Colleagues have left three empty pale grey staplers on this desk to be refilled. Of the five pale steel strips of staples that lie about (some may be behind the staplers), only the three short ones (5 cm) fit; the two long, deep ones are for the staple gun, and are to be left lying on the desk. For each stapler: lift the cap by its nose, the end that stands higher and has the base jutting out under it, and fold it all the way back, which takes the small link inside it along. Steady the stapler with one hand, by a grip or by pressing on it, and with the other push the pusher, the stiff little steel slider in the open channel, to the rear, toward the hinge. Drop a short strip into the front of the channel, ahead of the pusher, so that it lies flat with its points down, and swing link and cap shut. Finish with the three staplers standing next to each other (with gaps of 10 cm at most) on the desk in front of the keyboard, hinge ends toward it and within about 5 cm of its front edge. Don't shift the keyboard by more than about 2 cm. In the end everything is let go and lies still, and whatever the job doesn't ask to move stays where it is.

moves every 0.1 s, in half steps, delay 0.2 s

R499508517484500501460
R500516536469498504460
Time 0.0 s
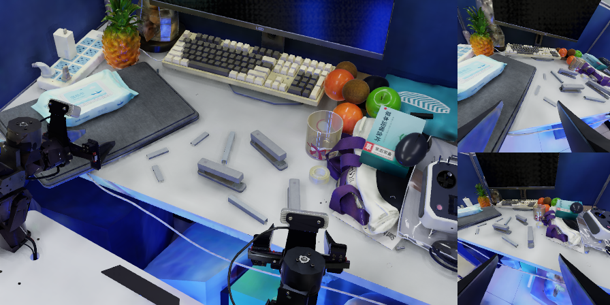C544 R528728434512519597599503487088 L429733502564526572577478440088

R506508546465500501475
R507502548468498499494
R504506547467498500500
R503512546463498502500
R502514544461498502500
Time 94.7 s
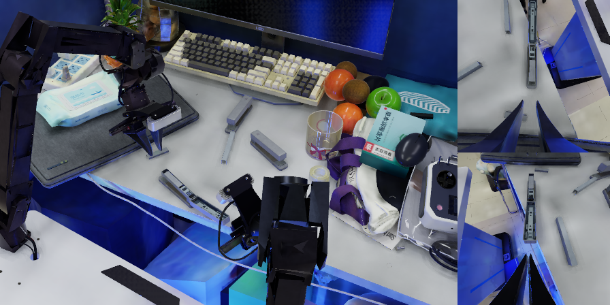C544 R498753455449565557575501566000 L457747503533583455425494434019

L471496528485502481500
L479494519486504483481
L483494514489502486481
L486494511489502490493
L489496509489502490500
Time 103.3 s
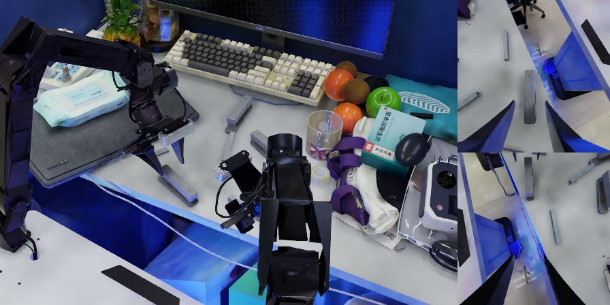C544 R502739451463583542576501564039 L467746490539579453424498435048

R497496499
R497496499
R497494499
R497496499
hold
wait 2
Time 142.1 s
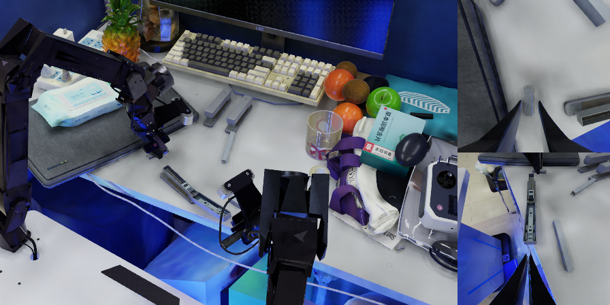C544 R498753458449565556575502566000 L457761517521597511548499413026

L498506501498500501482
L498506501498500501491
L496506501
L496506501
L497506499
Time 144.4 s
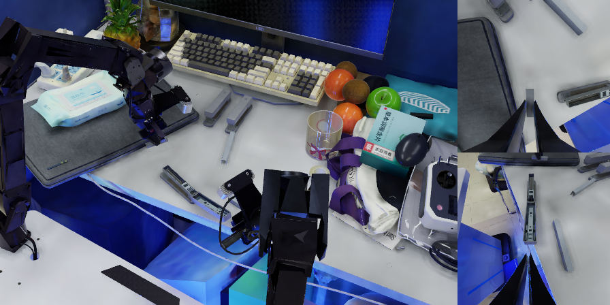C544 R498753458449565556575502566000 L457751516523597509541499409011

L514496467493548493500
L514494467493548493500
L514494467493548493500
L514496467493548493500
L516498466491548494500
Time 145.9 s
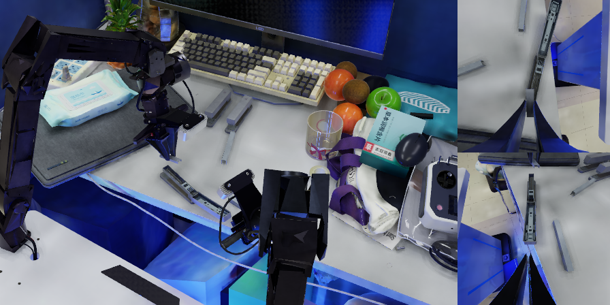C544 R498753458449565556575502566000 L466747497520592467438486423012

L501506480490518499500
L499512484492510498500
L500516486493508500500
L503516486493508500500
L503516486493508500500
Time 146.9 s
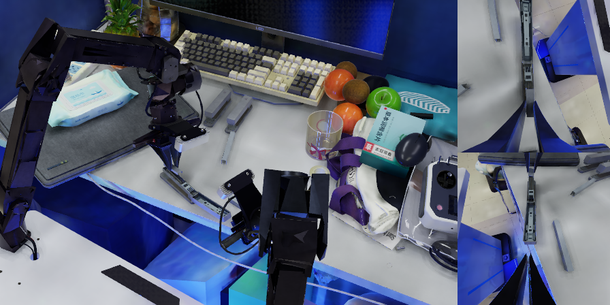C544 R498753458449565556575502566000 L467750494513591460424483437012

L500502493
L500502493
L499502496
hold
hold
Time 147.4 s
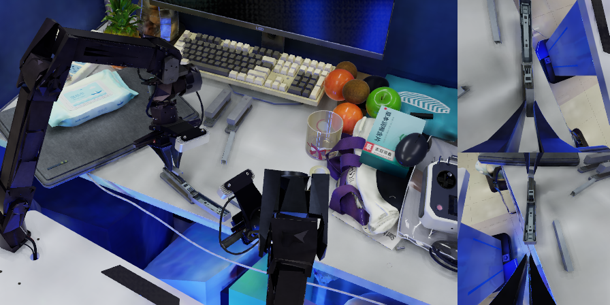C544 R498753458449565556575502566000 L467750493513590459424483437012

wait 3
L500504500
L500510500
L500510500
L501508502
L502506503
L502506503
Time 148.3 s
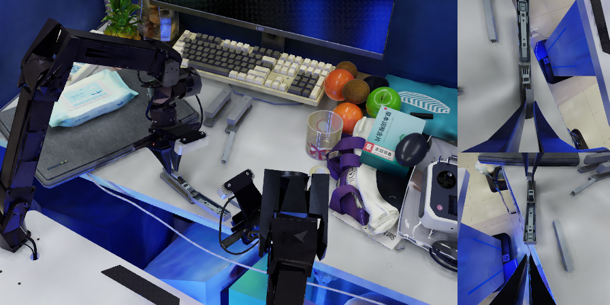C544 R498753458449565556575502566000 L467752493513590458424481438012

L503506505
L503504505
L505504508
L505504508
L503506508
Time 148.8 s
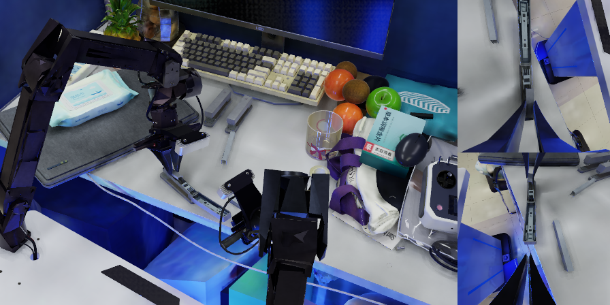C544 R498753458449565556575502566000 L467752493513589457424481438012

L502506506
L502504506509498492500
L498504504515496486500
L500500507514496489500
L501500509508496497500
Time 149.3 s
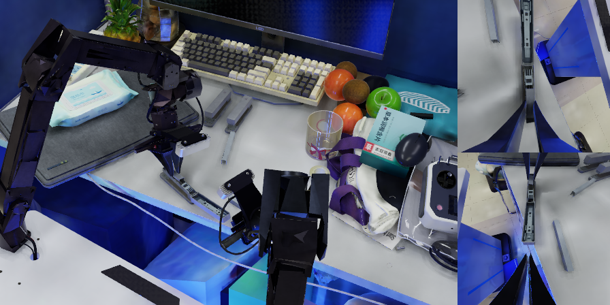C544 R498753458449565556575502566000 L467753492518590460423487437012

L500500507
L500500507
L500500507
L500500507
L500500507
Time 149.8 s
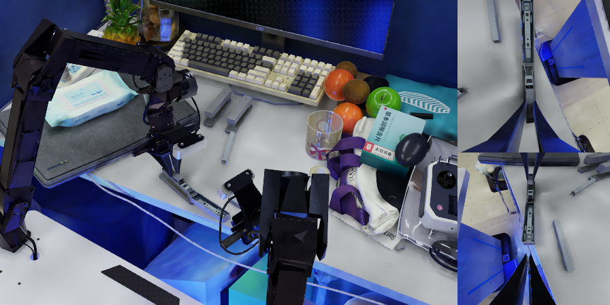C544 R498753458449565556575502566000 L467754492519590461424489436012

L500500507
L501500504
hold
hold
hold
hold
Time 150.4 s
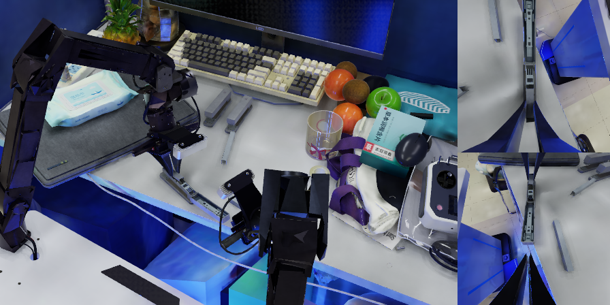C544 R498753458449565556575502566000 L467754493519591463424489435012

hold
hold
hold
L500500500500500500514
L500500500499500498508
hold
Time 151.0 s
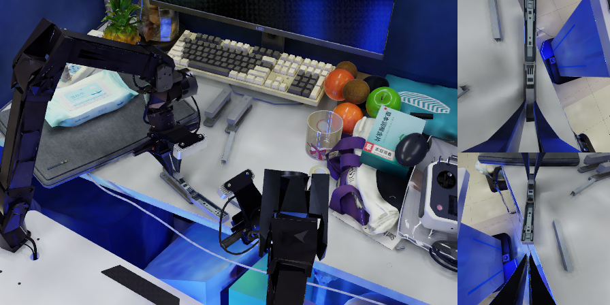C544 R498753458449565556575502566000 L467754493519591464424490435016

L499498496
L500498493
L501498494
L501498494
L493474504498502497500
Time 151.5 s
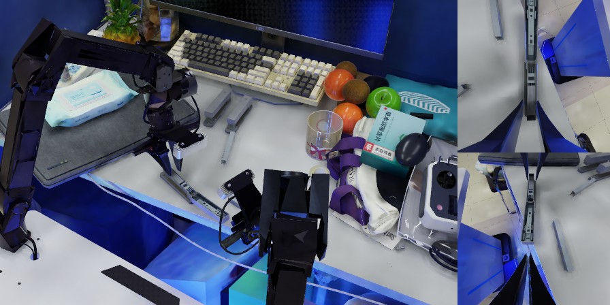C544 R498753458449565556575502566000 L467754494519591464425490435020

L485450514496500493500
L471458536489500486500
L458480549485502481500
L449494554483502478500
L470498531487504484500
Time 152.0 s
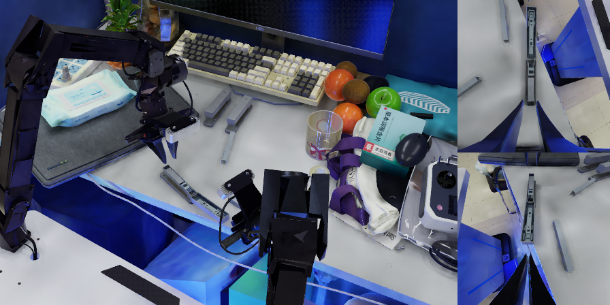C544 R498753458449565556575502566000 L462747500527587459425492434020

L473498532487504484500
L467496538485504481500
L458496546485502481500
L467496533487504484500
L485496514491504489500
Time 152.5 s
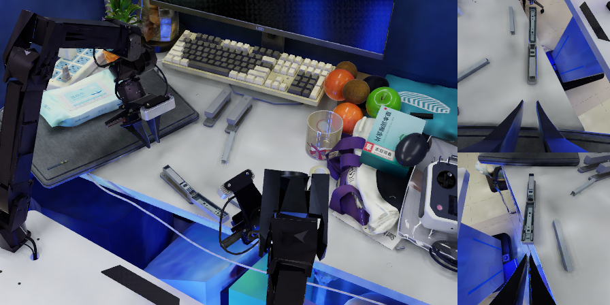C544 R498753458449565556575502566000 L453746512539578450424496435020

L488496510492502491481
L485498514492502491481
L482498516493500493493
L486498511494502494500
L489498509494502494500
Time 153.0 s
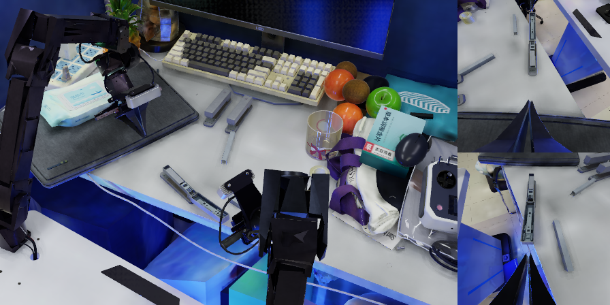C544 R498753458449565556575502566000 L449746516544572446423498436000

L490500507494500494500
L490498507494500494500
L491498508494500494500
L493498507495500496500
L495500503
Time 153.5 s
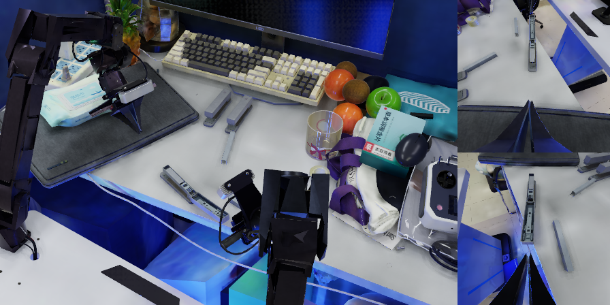C544 R498753458449565556575502566000 L447746519546569444423500436000

hold
hold
hold
hold
hold
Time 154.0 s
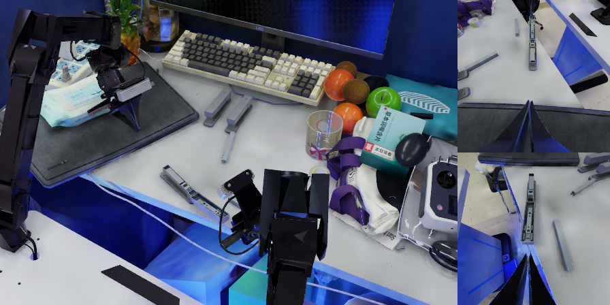C544 R498753458449565556575502566000 L446746520547568443423500436000

hold
hold
hold
R497512499
R496524498499504498500
R494528502
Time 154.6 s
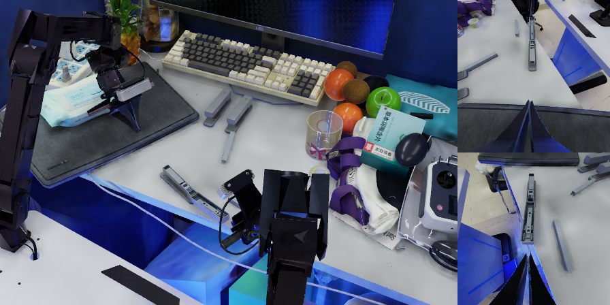C544 R498753458449564557575501566000 L446746519547567443423499436000

R494526506502506499500
R493516512
R491506515
R490500518
R490500518
